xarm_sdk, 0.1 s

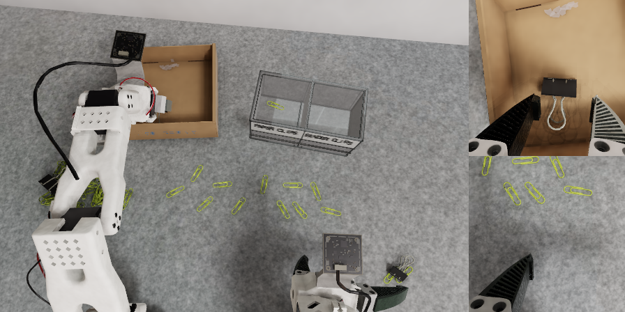R 119 -118 37, 49 3 -87, 3 -100 -2, 111. L 335 153 44, 46 6 -89, 0 -100 -7, 41. Camera 113 -19 497, 31 6 -95, 10 -99 -3
right.set_servo_cartesian([119.5, -118.0, 37.4, -178.6, -29.2, 0.8])
right.set_gripper_position(850)
left.set_servo_cartesian([335.1, 152.7, 43.6, -175.3, -27.3, -2.4])
left.set_gripper_position(312)

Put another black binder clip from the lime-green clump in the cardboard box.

left.set_servo_cartesian([315.8, 162.4, 71.4, -173.9, -24.8, -5.9])
left.set_gripper_position(308)
